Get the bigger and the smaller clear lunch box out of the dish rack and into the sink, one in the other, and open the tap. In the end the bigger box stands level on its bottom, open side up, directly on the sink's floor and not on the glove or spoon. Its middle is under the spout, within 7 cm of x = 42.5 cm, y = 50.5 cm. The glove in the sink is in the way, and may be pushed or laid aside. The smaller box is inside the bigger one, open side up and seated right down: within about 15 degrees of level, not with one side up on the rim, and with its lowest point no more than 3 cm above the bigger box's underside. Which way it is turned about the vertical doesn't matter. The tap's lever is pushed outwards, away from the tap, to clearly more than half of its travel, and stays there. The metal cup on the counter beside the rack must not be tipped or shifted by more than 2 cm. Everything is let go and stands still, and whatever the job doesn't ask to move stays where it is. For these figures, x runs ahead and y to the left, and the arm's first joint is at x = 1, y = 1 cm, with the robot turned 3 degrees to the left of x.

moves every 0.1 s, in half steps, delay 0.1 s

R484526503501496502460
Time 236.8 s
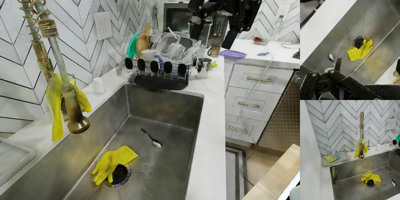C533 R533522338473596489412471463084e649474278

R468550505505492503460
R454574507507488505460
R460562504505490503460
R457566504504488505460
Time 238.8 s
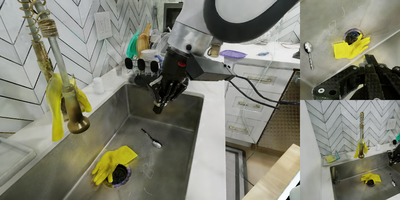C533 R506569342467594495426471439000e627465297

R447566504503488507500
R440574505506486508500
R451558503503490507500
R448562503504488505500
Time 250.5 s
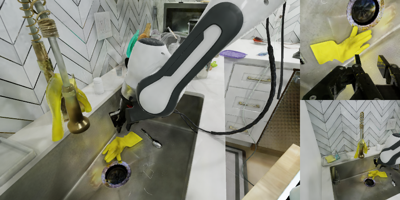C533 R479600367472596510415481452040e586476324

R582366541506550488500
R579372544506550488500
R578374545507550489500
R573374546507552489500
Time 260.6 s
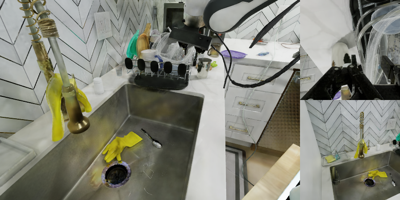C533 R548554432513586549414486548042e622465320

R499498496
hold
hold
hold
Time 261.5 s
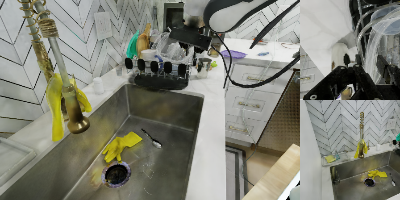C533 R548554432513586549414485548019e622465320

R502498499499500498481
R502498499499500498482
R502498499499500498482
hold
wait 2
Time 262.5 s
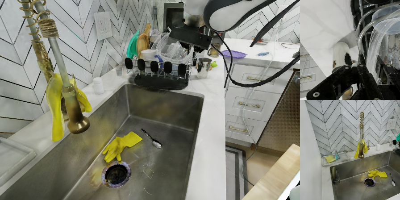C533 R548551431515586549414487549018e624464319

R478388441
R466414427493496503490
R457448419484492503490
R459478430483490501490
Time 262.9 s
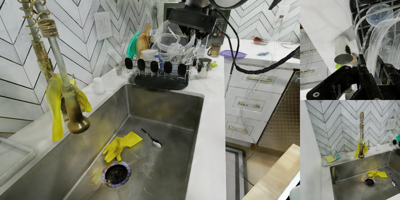C533 R545536421514586549413487548018e628464314

R453502433480490501490
R447514432480488501490
R441520427477488500490
R452516447482490500490
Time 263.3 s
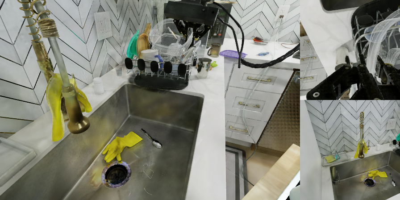C533 R539536409511590542411491544018e630464313

R450518445480490501490
R446522443480490501490
R439526434477488500490
R450520451482490500490
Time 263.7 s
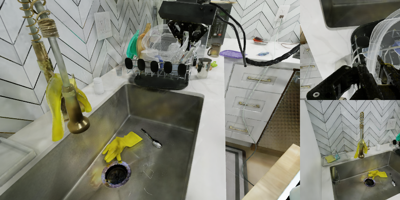C533 R533539400509593534409494540018e629464313

R447526450482490500490
R447534448479490499490
R444540440476488499490
R441548437477488500490
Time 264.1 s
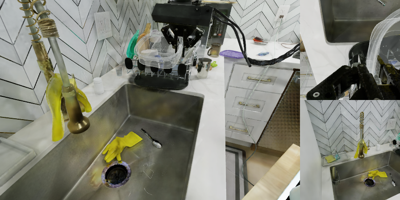C533 R527543391508596526407498535018e626464314

R440554438482488500490
R442556441486488501490
R443566443487488503490
R446574446488488504490
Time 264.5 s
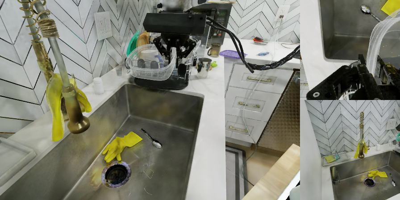C533 R521549381508598520405502530018e622464315

R449580446489488506490
R452586451489488506490
R455590451489488506490
R457590453489490506490
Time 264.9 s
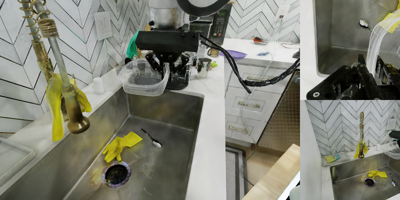C533 R515560372507598516403503524018e618464316

R465570467492492506490
R464570465492492506490
R461572462492492506490
R459582456491490508490
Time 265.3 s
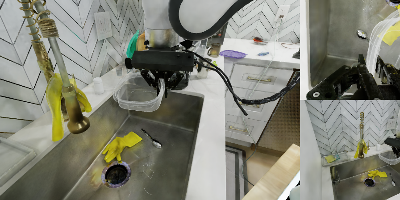C533 R512570367506599513402503520018e614465316

R465566467492492506490
R464570465491492505490
R463574463491492505490
R459582456491492508490
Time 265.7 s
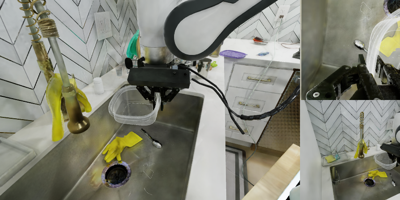C533 R509579361505599510401503515018e609466317

R464568465492494506490
R465572464492494506490
R464574462492492506490
R460582457491490508490
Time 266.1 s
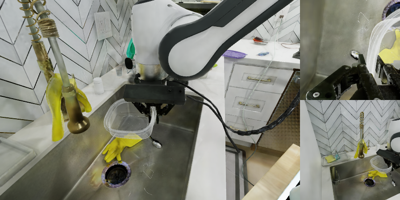C533 R505589355504600508401503511018e603467318

R467568465492492506490
R467572465491494505490
R464576465491494505490
R459584459491492505490
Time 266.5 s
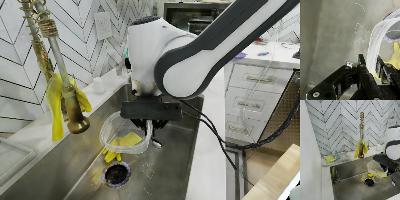C533 R502598349503600504400503506018e597470319

R465568469494494505490
R463574471494494505490
R459578472495496507490
R454586468495496507490
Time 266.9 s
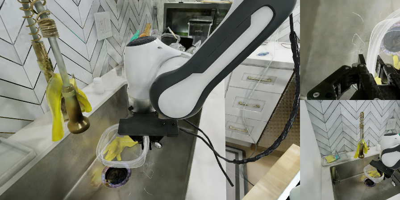C533 R499608344502600502400502502018e590473320

R458570477497498505490
R457576478
R455580480
R454586478
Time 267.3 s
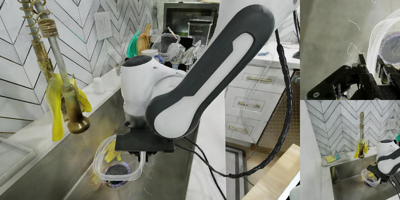C533 R496618340502600501400502499018e582477321

R459576482498504504490
R459570484498506504490
R461562487500508503490
R464554491501508504490
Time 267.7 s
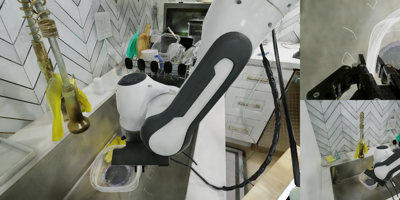C533 R493628337502600500400502498018e576482322

R467550491501508504490
R471544493501506504490
R473538496501506504490
R476532499501506504490
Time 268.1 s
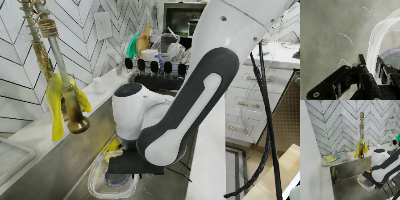C533 R491633335502600500400502499018e571485322

R476530499501506504490
R476530499501506504490
R477530498501506504490
R479526499501508504490
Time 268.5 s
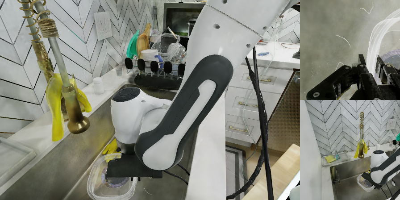C533 R490636335502600500400502498018e569487322

R482522500501508504490
R483516501501506504490
R484512503501506504490
R484512503501506504490
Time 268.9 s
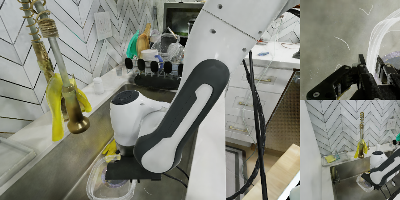C533 R489637334502600500400502499018e568489322

R486512501501506504490
R486512501501506504490
R486512501501506504490
R486512501501506504490
R486512501501506504490
R488512502501506504490
R493508503
R495504504
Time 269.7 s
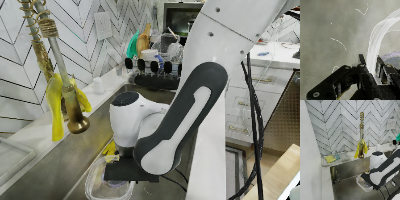C533 R488638334500600500400500501018e567489322

R498500504
R499498506
R499498506
R501500504
R501500504
R501500504
R501498504
R501498504
R501498504
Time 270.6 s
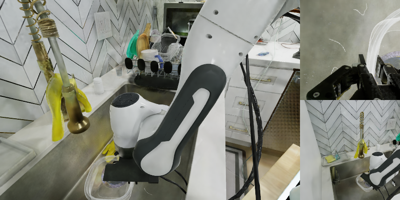C533 R487639334500600500400500501018e567490322

R501498504
R501510504
R500520503501498502490
R501526502
R501524502
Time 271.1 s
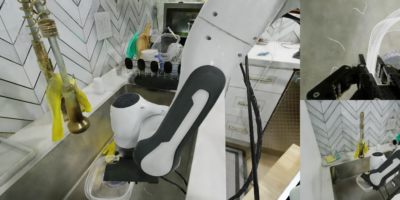C533 R487640334499600500400499502018e566490322

R501522502
R500518503501496502490
R497518503
R497518503
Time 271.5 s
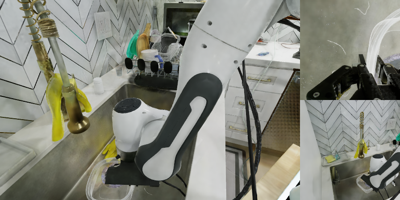C533 R488643334499600500400499502018e565492322

R500520503503494500490
R498514504
R498508504
R498504504
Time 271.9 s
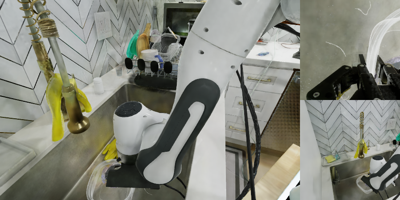C533 R488645334499600501400499501018e564493322

R498500504
R498500504
R498500504
R499500506
R501500504
R501502504
R501502504
R501502504
R501500504
R501500504
R501500504501496502524
R500500503501496502524
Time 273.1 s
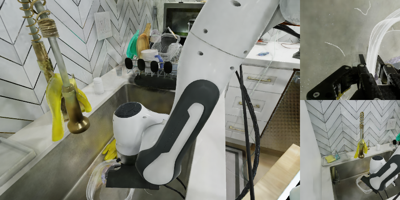C533 R487645334499600501400499501018e563494322

R501500504501496502524
R503502503502496499515
R504502502502496499506
R504502502
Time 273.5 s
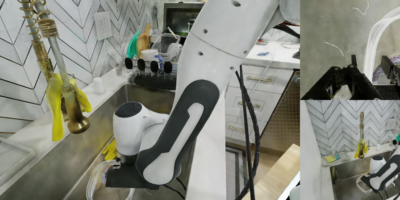C533 R487645334498600501400498501042e564494322

R504502502
R503500503
R504500505
R504500505
R503500503
R504500502
R507480502
R510462502
R513436503
R518416503
R532388508
